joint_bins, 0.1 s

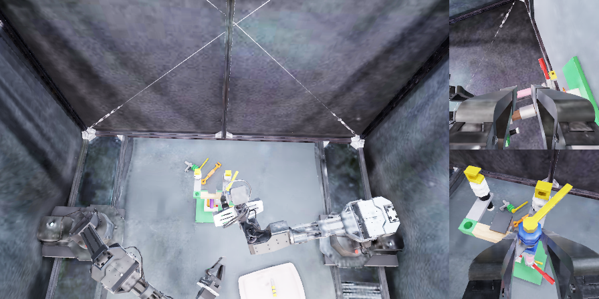R joints 11 8 2 120 -77 -83, 93 -14 280, 80 31 -52, 34 -94 -3, 23. L joints -38 42 3 83 91 -27, -96 -5 126, 84 -54 -6, 12 29 -95, 15. Camera -214 17 1256, 43 -1 -90, 2 -100 3

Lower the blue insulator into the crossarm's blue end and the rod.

128 129 129 127 129 130 0 128 128 128 128 128 128 62
